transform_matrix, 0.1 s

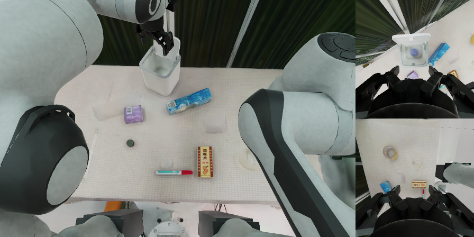R 325 -249 305, -2 0 -100, -100 -1 2, 85. L 631 64 273, 0 0 -100, -51 -86 0, 85. Camera 124 -20 853, 38 -1 -93, 2 -100 2
right matrix: 0.006 -1.000 -0.016 0.325 -1.000 -0.006 0.003 -0.249 -0.003 0.016 -1.000 0.305; gripper: 0.085
left matrix: 0.858 -0.514 0.002 0.631 -0.514 -0.858 0.001 0.064 0.002 -0.002 -1.000 0.273; gripper: 0.085

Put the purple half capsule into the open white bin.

done
